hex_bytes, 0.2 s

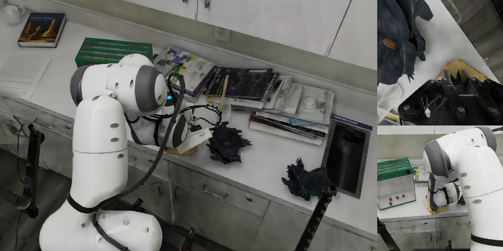R 7 1185 781, 21 97 11, -87 24 -43, 31. Camera 1227, 0 80 60, 100 0 0

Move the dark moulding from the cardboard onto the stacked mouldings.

8367E96BA8017F9807FEC
